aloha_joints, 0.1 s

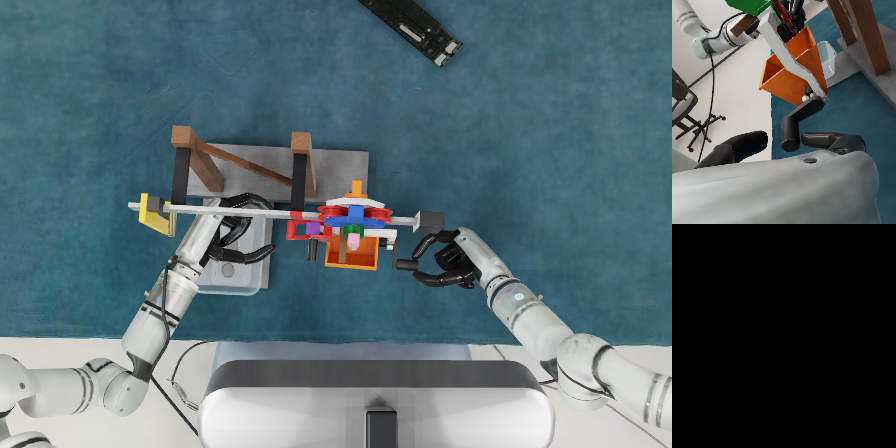R joints 31 -70 31 -117 3 34 -24, 345 -110 137, -8 96 -26, 83 -8 -55, 30, tips 1 102 111, -9 127 137, -14 82 80, -29 82 69, -48 84 66. L joints -43 -88 4 -87 71 73 -47, 390 108 179, -2 -100 5, 100 -3 -5, 39, tips -4 93 116, 13 125 139, 14 82 75, 29 81 63, 47 85 58. Camera 218 13 1135, 19 0 -98, 0 -100 0
[-0.749, -1.532, 0.070, -1.519, 1.231, 1.281, -0.820, 0.41, -0.004, 0.093, 0.116, 0.013, 0.125, 0.139, 0.014, 0.082, 0.075, 0.029, 0.081, 0.063, 0.047, 0.085, 0.058, 0.538, -1.216, 0.542, -2.036, 0.056, 0.589, -0.418, 0.31, 0.001, 0.102, 0.111, -0.009, 0.127, 0.137, -0.014, 0.082, 0.080, -0.029, 0.082, 0.069, -0.048, 0.084, 0.066]

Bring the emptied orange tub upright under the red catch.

[-0.746, -1.533, 0.070, -1.521, 1.231, 1.283, -0.817, 0.48, -0.004, 0.094, 0.116, 0.013, 0.125, 0.139, 0.014, 0.082, 0.075, 0.029, 0.081, 0.063, 0.047, 0.085, 0.058, 0.520, -1.190, 0.547, -2.029, 0.053, 0.551, -0.417, 0.39, 0.002, 0.103, 0.111, -0.009, 0.126, 0.137, -0.014, 0.082, 0.080, -0.029, 0.082, 0.069, -0.048, 0.084, 0.066]
